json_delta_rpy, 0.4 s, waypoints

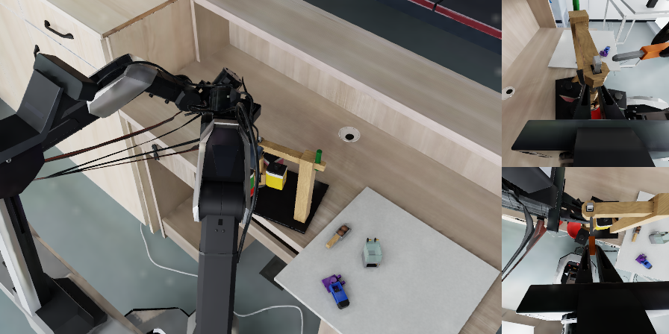R 413 -50 248, 56 14 -82, 25 -97 0, 9. L 483 -29 189, 3 -93 -37, -100 -4 2, 12. Camera -151 -547 1073, 50 43 -75, 65 -76 0

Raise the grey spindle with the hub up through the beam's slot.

{"right": {"position": {"x": 0.0, "y": 0.1, "z": -0.2}, "rotation": {"roll": 0.0, "pitch": 0.0, "yaw": -0.1}, "grip": 0.00}, "left": {"position": {"x": 0.3, "y": -0.2, "z": 3.7}, "rotation": {"roll": -0.3, "pitch": -0.7, "yaw": -0.3}, "grip": 0.00}}
